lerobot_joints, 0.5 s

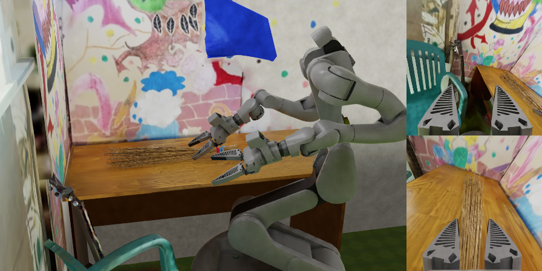R joints -88 -36 -8 -145 26 -65 -15, 506 -190 35, 79 11 -60, 34 -89 29, 87. L joints 141 -18 -9 -167 -16 30 -11, 357 267 155, 93 2 -36, 14 -94 31, 118. Camera 195 1716 815, 13 -93 -34, -99 -14 0
{"right_j1.pos": -88.4, "right_j2.pos": -35.8, "right_j3.pos": -8.1, "right_j4.pos": -144.5, "right_j5.pos": 25.6, "right_j6.pos": -65.4, "right_j7.pos": -15.5, "right_grip.pos": 73, "left_j1.pos": 140.5, "left_j2.pos": -18.4, "left_j3.pos": -9.2, "left_j4.pos": -166.6, "left_j5.pos": -16.1, "left_j6.pos": 30.3, "left_j7.pos": -11.1, "left_grip.pos": 99}

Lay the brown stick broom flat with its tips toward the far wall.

{"right_j1.pos": -88.4, "right_j2.pos": -36.0, "right_j3.pos": -8.2, "right_j4.pos": -144.5, "right_j5.pos": 25.9, "right_j6.pos": -65.5, "right_j7.pos": -15.6, "right_grip.pos": 72, "left_j1.pos": 140.5, "left_j2.pos": -18.4, "left_j3.pos": -9.2, "left_j4.pos": -166.6, "left_j5.pos": -16.1, "left_j6.pos": 30.3, "left_j7.pos": -11.1, "left_grip.pos": 99}
